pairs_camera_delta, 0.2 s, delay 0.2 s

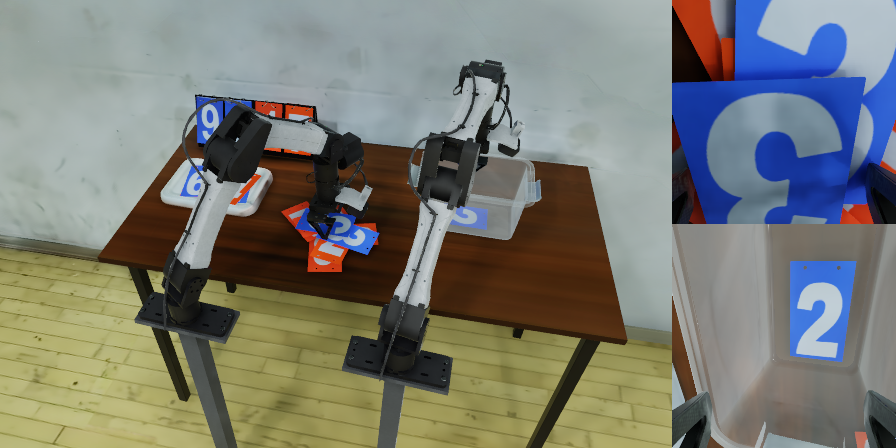R 320 -157 1284, 9 56 82, -22 82 -53, 86. L -12 -6 1362, 7 76 65, -30 64 -71, 97. Camera 943, 0 -74 -68

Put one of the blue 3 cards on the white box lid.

R: position x=+0 y=+0 z=+0 rotation rx=+0.1 ry=+0.0 rz=-0.1 | L: position x=+0 y=-1 z=+0 rotation rx=+0.0 ry=+0.0 rz=-0.1 grip=-8
